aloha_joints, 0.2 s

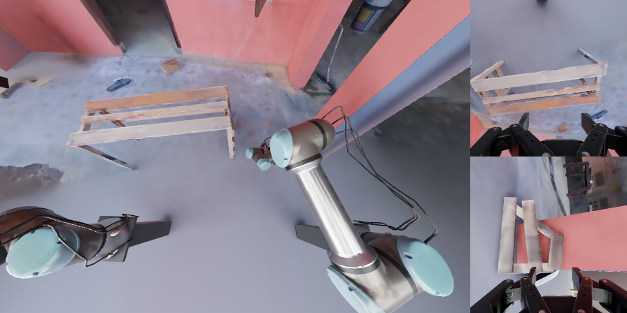R joints 114 -10 87 -137 -158 218, 549 -384 159, 21 -92 -32, -4 -34 94, 64. L joints 72 -127 111 -102 -82 -16, 367 564 861, 49 0 -87, -1 100 0, 88. Camera 104 -18 1069, 40 2 -92, 3 -100 -1
[1.265, -2.225, 1.945, -1.784, -1.424, -0.275, 1.00, 1.986, -0.181, 1.514, -2.391, -2.757, 3.801, 0.73]

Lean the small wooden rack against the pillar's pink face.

[1.265, -2.225, 1.945, -1.784, -1.424, -0.275, 1.00, 1.986, -0.183, 1.515, -2.394, -2.757, 3.800, 0.73]
